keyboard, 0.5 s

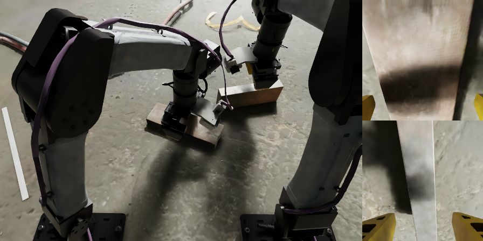R 197 457 454, -1 100 3, -13 -3 99, 53. L -5 522 359, -4 100 0, -41 -1 -91, 94. Camera 562, -2 82 57, 100 2 0

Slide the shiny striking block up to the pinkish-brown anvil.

R> f3 w2 q1 x1 L> r10
